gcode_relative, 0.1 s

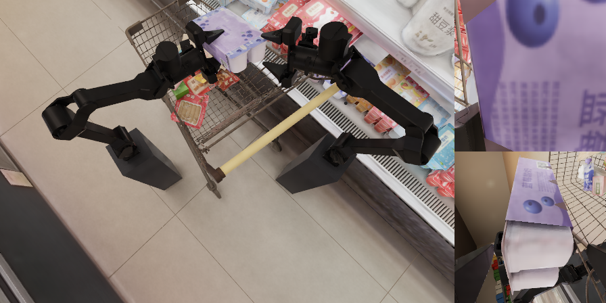R 217 -84 541, 43 85 -30, -30 -18 -94, 86. L 267 37 502, 61 -79 -1, 28 20 94, 60. Camera -225 16 1149, 24 0 -97, 3 -100 1

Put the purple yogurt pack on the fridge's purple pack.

T1 G91 G1 X1.7 Y2.6 Z-1.7 A0.1 B0.3 C-0.2 S85.4
T2 G91 G1 X0.0 Y0.0 Z0.0 A0.0 B0.0 C0.0 S48.5
